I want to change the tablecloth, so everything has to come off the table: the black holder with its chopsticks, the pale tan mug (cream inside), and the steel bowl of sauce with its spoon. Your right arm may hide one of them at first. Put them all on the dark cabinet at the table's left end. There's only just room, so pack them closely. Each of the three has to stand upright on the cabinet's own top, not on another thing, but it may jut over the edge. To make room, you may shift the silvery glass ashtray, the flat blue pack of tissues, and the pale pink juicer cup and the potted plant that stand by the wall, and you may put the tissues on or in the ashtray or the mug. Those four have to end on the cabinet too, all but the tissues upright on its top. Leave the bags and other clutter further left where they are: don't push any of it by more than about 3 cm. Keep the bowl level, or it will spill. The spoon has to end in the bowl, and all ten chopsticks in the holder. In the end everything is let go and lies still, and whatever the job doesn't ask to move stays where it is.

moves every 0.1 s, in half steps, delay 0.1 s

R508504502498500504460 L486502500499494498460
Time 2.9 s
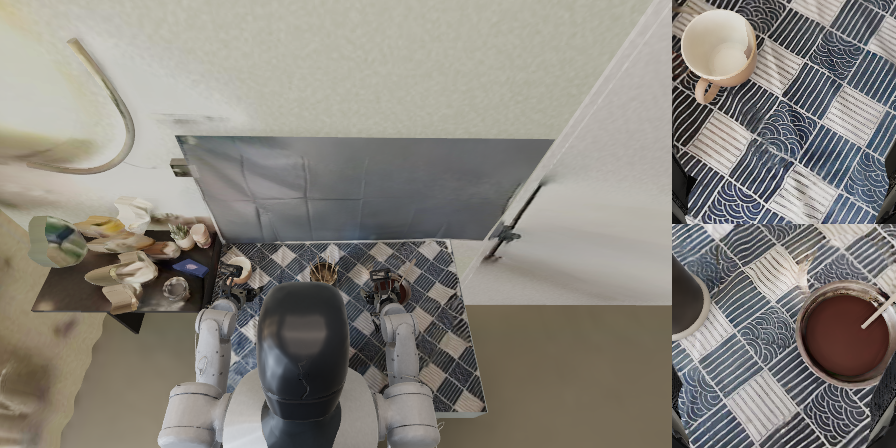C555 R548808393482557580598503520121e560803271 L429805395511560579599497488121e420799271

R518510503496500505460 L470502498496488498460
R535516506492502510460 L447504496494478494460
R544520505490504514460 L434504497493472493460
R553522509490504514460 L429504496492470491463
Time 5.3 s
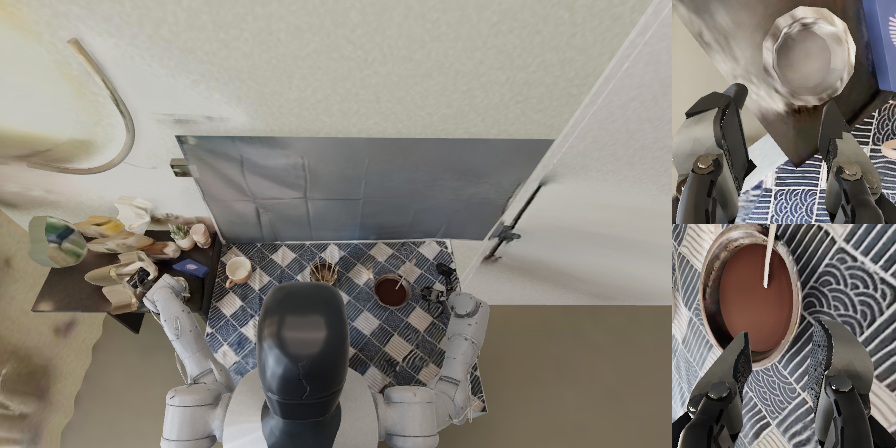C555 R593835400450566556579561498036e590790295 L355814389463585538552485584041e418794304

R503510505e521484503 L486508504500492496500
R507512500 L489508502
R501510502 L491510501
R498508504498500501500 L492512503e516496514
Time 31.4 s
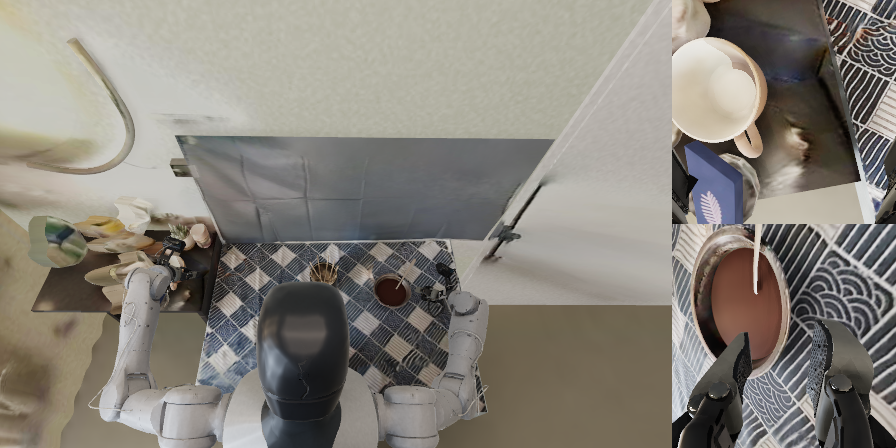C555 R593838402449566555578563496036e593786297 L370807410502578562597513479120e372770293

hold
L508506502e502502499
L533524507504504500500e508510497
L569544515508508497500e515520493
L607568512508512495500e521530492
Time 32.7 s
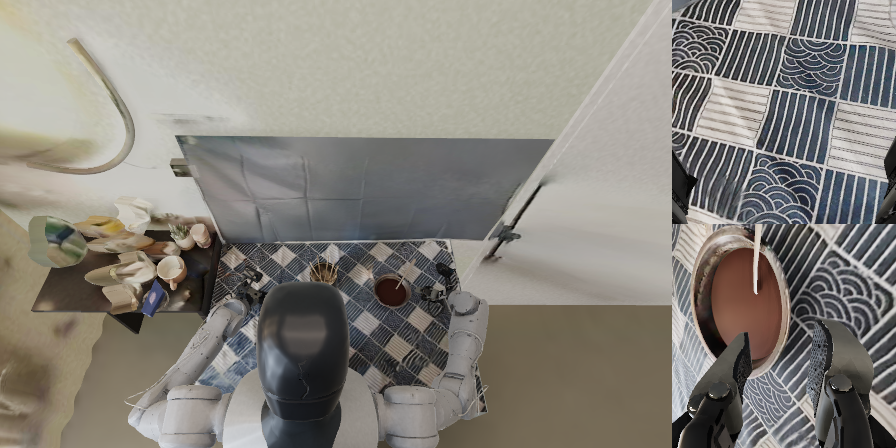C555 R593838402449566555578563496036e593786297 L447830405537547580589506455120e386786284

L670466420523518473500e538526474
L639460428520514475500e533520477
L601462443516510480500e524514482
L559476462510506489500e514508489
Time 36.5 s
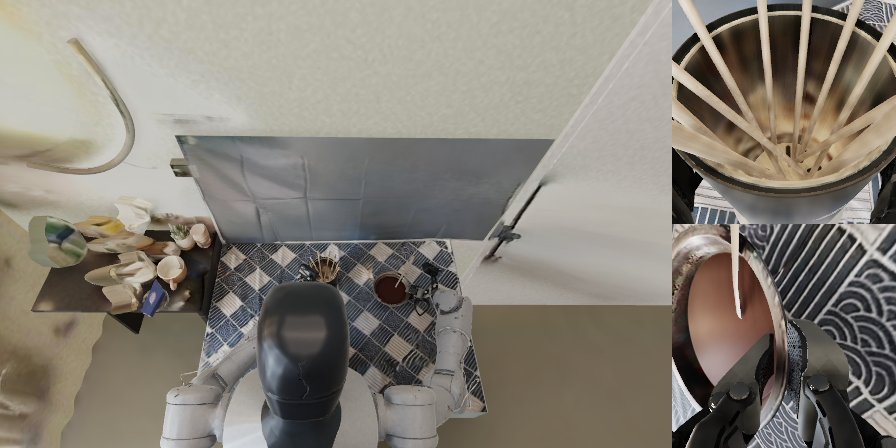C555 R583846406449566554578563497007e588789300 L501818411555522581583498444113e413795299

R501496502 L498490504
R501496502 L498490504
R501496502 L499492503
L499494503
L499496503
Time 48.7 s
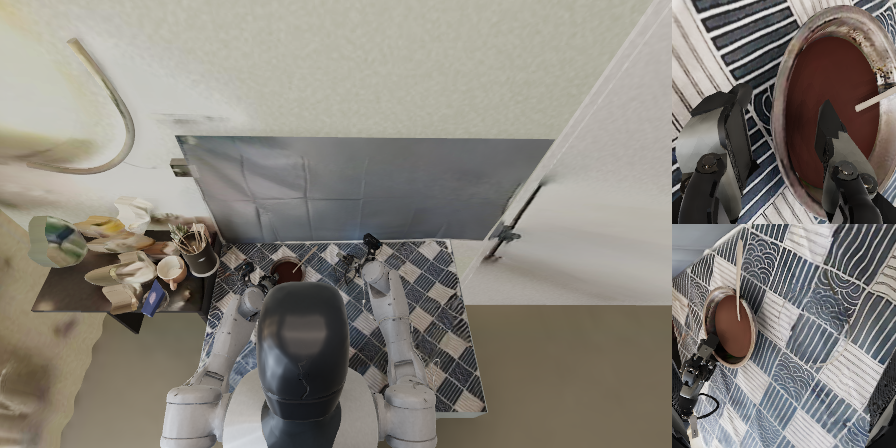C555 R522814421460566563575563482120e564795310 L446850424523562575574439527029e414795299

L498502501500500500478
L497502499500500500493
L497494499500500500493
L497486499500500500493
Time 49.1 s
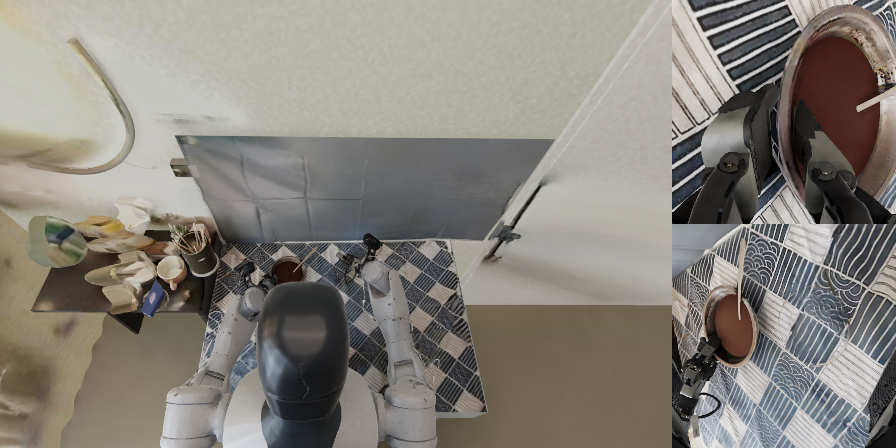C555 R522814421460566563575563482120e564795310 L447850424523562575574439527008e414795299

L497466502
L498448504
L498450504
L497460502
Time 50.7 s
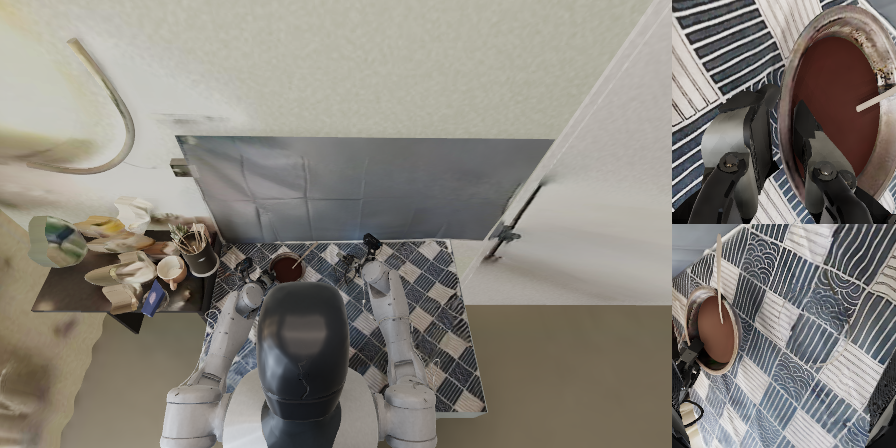C555 R522814421460566563575563482120e564795310 L446840424523562575574439527008e412795297

L462484481500496500493
L451478472500494500493
L439476470498492501493
L443476470
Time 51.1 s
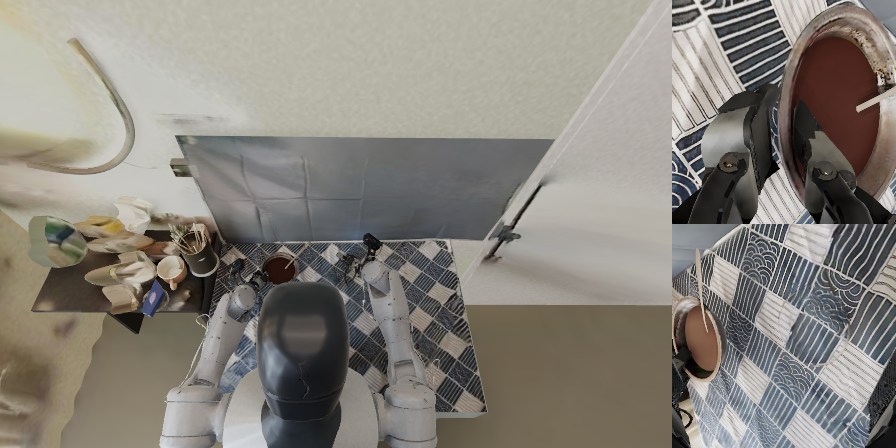C555 R522814421460566563575563482120e564795310 L438836420521562576574439529008e407795293

L441478471500496500493
L440480469500494500493
L439482468500492500493
L439482468500494500493
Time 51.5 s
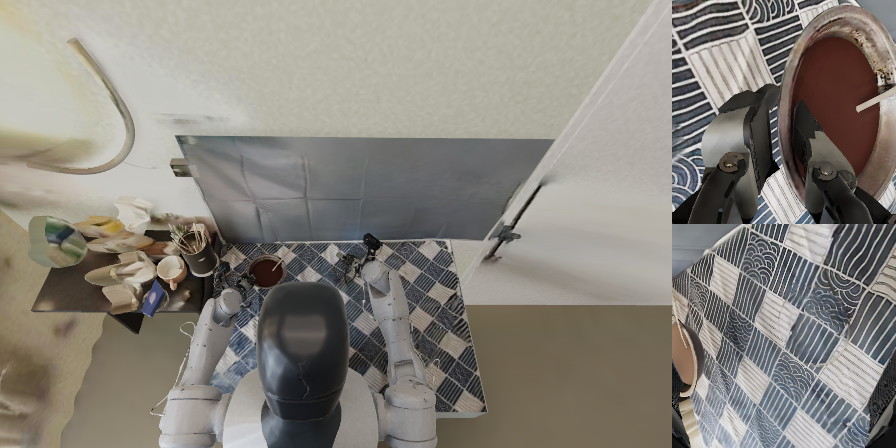C555 R522814421460566563575563482120e564795310 L426831414518562577573439532008e401794286

L438486466499494498493
L436488467500494500493
L437492469500494500493
L436492467498494501493
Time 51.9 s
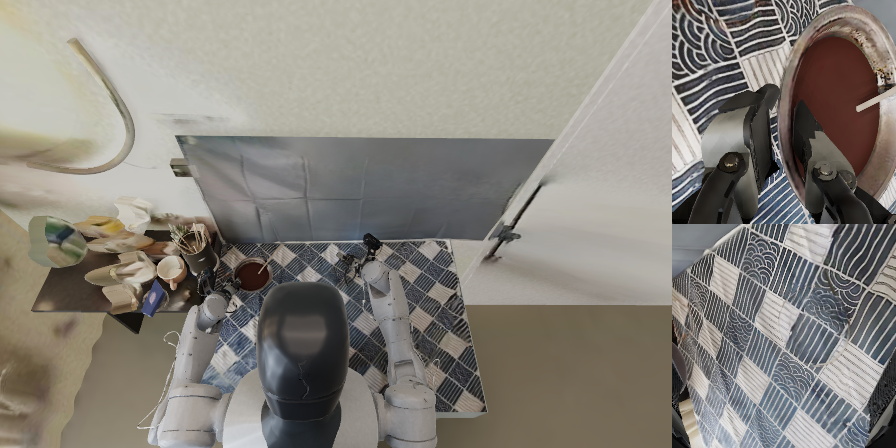C555 R522814421460566563575563482120e564795310 L413828408515561578571439535008e396792278

L436494467498494501493
L436496467500494500493
L436500467499494498493
L435502465499494498493
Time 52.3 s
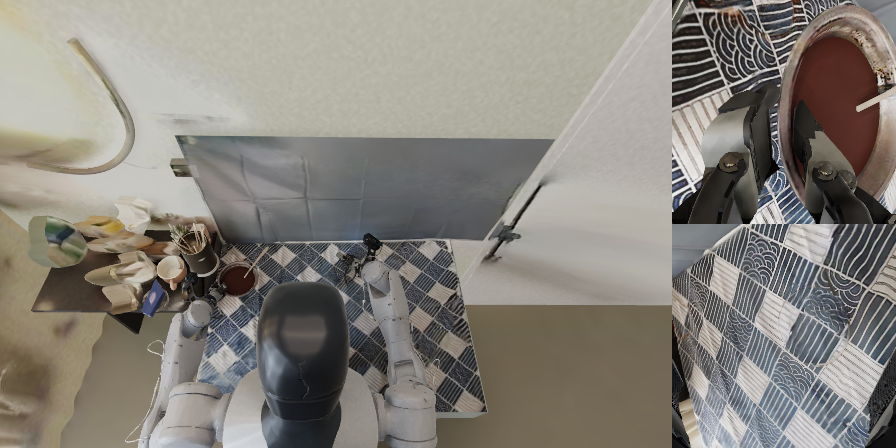C555 R522814421460566563575563482120e564795310 L400827402512561578570439538008e392790272

L436502467500494500493
L435504465498492501493
L436504467498494501493
L436502467500494500493
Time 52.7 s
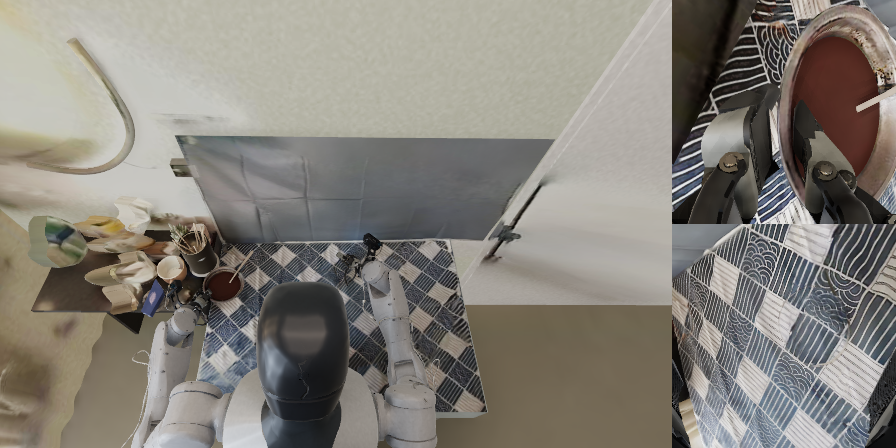C555 R522814421460566563575563482120e564795310 L388827396508561578568439541008e389787265

L434506466499492498493
L433508465497492499493
L434506466498494501493
L435504465500494500493
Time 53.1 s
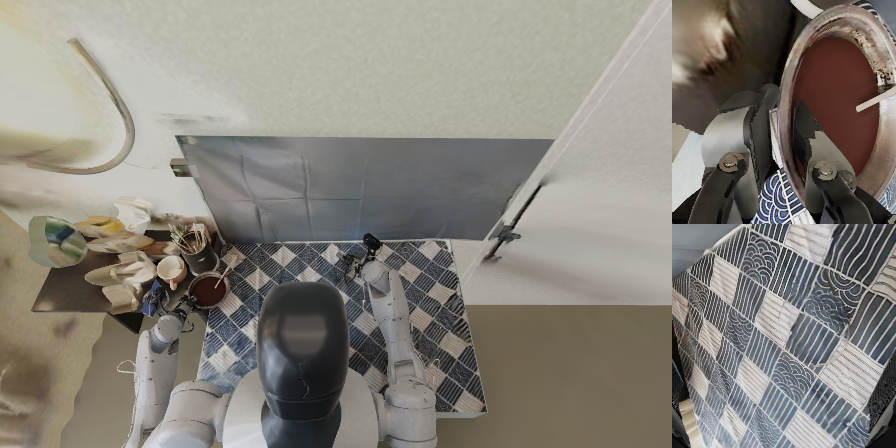C555 R522814421460566563575563482120e564795310 L375827390505561579567439543008e388785261

L435506465499492498493
L434508466497492499493
L452518476
L470528483
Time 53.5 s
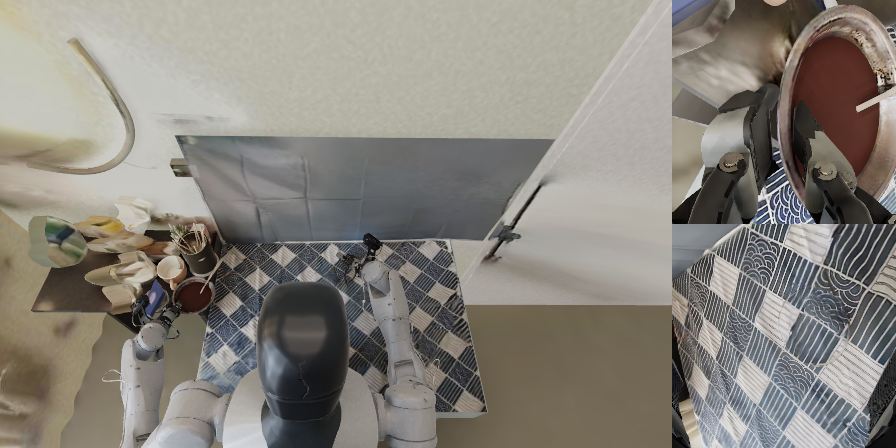C555 R522814421460566563575563482120e564795310 L362828384502562579565439546008e386783257

L487528491
L497524495
L502514499501498497525
L502508499499498498525
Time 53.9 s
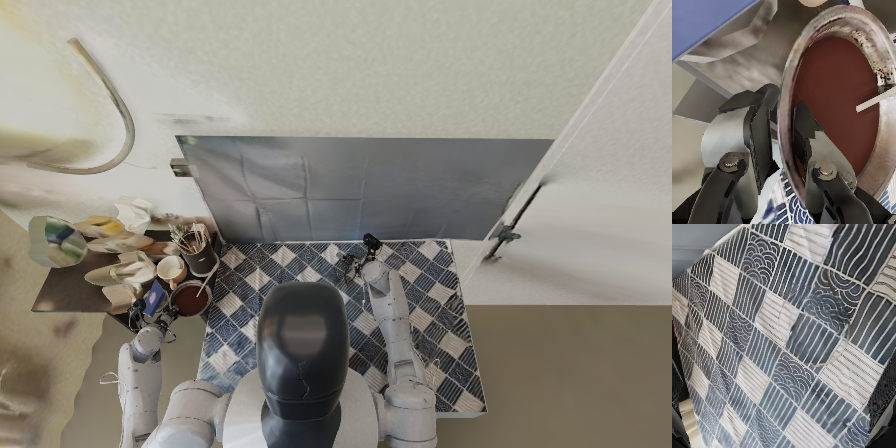C555 R522814421460566563575563482120e564795310 L360832382501562579565439547010e386783257

L494496494500500500519
L491488489
L483464477
L479444471
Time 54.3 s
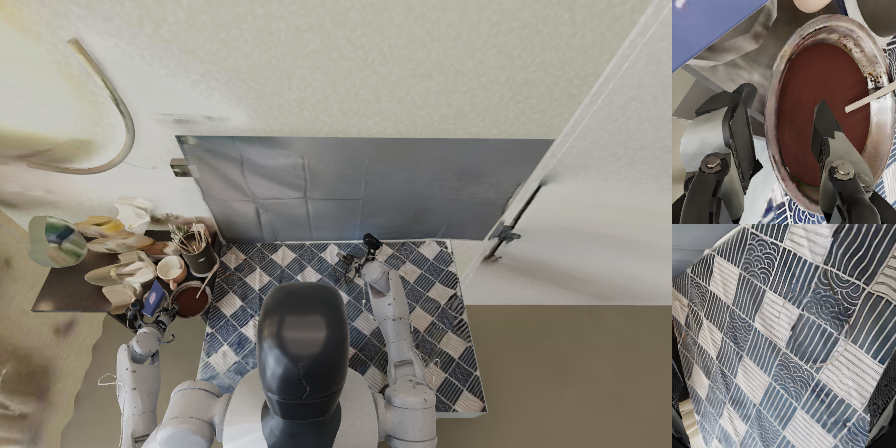C555 R522814421460566563575563482120e564795310 L359829381501561579564439546031e386782256

L491422460498498501540
L510410453497498499540
L520416457500500500540
L516428462500500500540
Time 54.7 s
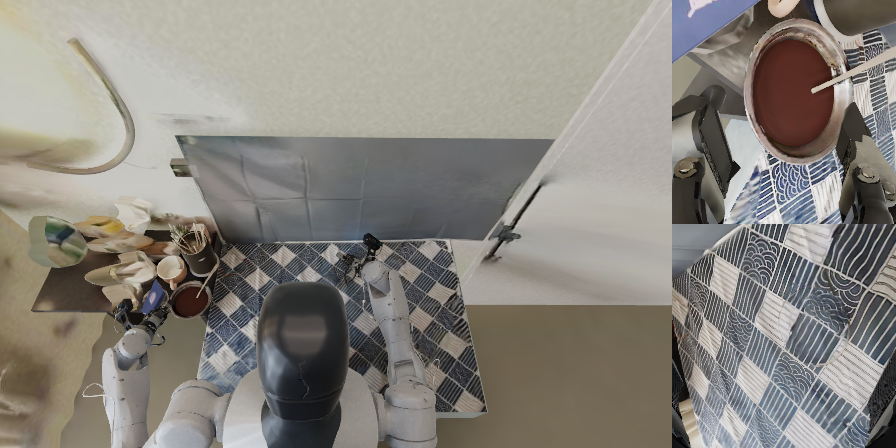C555 R522814421460566563575563482120e564795310 L358812374501561579564439547070e385778249

L512454471499500498540
L505472482500500500530
L502494489497500499514
L501502494497498499505
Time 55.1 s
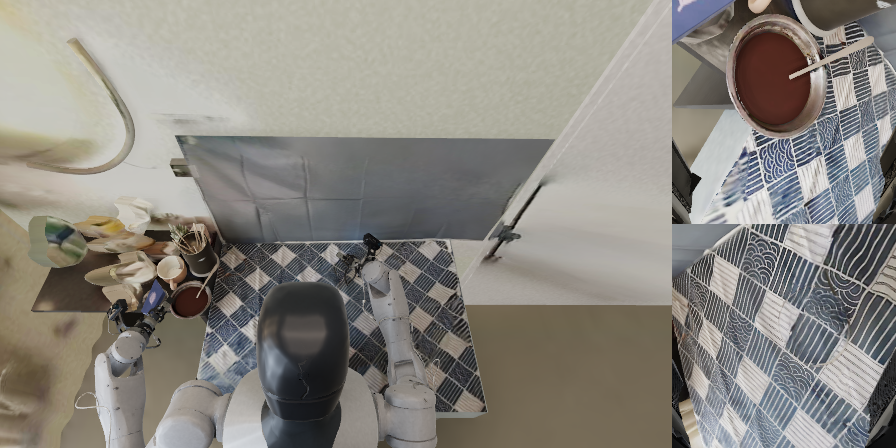C555 R522814421460566563575563482120e564795310 L360803370501561579565439546118e386776244

L500506496
L501506497
L500506496
L500506496
L501506497
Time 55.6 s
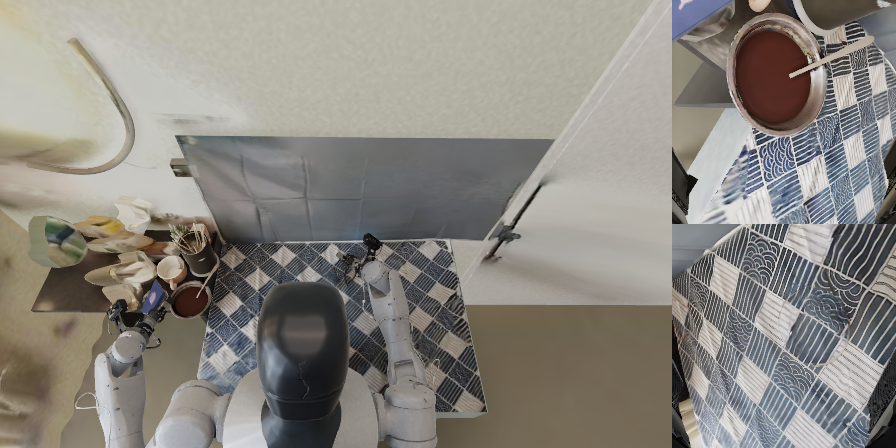C555 R522814421460566563575563482120e564795310 L361803369501561579564439547120e386776244

hold
hold
hold
hold
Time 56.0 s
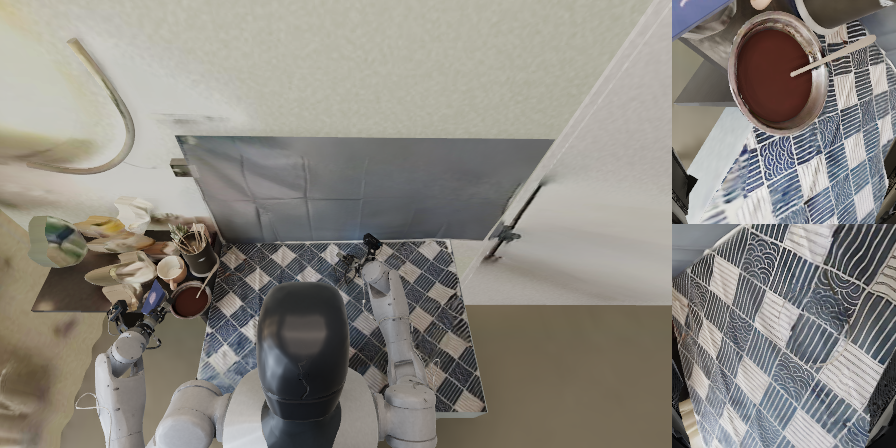C555 R522814421460566563575563482120e564795310 L361803369501562579564439547120e386776244

hold
hold
hold
hold
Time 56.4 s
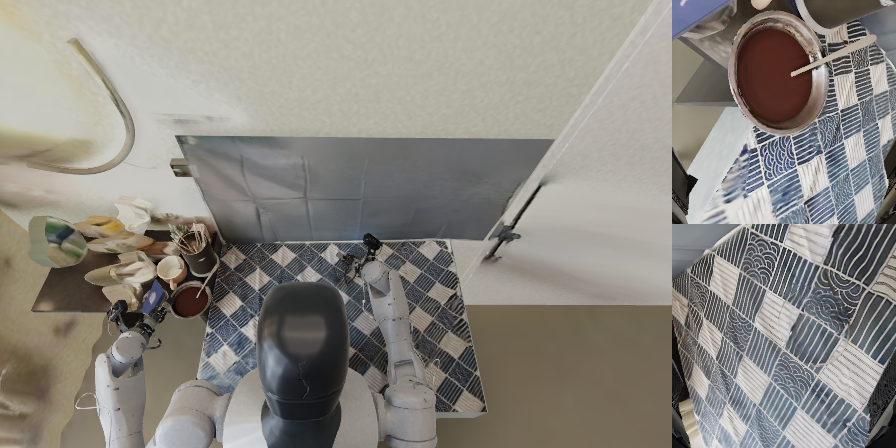C555 R522814421460566563575563482120e564795310 L361803369501562579564439547120e386776244

hold
hold
hold
hold
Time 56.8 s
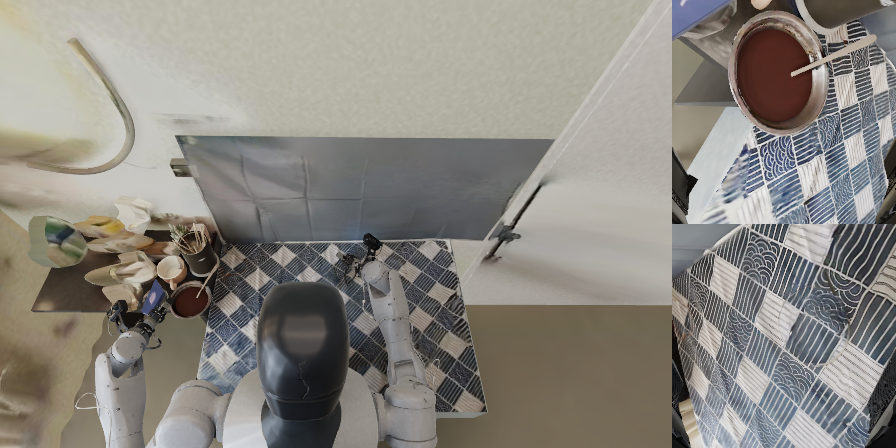C555 R522814421460566563575563482120e564795310 L361803369501562579564439547120e386776244

done
